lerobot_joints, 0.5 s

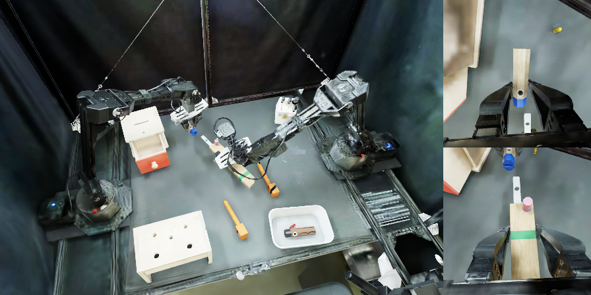R joints 5 24 12 -60 53 108, 99 18 69, 67 32 -67, 44 -90 1, 41. L joints 32 21 1 11 68 -89, 251 116 71, 15 10 -98, 44 -90 -3, 25. Camera -510 150 905, 60 -13 -79, -22 -97 -1
{"right_j1.pos": 5.2, "right_j2.pos": 23.9, "right_j3.pos": 11.7, "right_j4.pos": -60.3, "right_j5.pos": 52.9, "right_j6.pos": 107.8, "right_grip.pos": 69, "left_j1.pos": 31.8, "left_j2.pos": 20.6, "left_j3.pos": 0.7, "left_j4.pos": 10.9, "left_j5.pos": 68.2, "left_j6.pos": -89.3, "left_grip.pos": 42}

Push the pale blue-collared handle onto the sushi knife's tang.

{"right_j1.pos": 5.2, "right_j2.pos": 23.9, "right_j3.pos": 11.7, "right_j4.pos": -60.3, "right_j5.pos": 52.9, "right_j6.pos": 107.8, "right_grip.pos": 42, "left_j1.pos": 30.1, "left_j2.pos": 21.1, "left_j3.pos": 0.4, "left_j4.pos": 12.0, "left_j5.pos": 67.4, "left_j6.pos": -92.2, "left_grip.pos": 0}
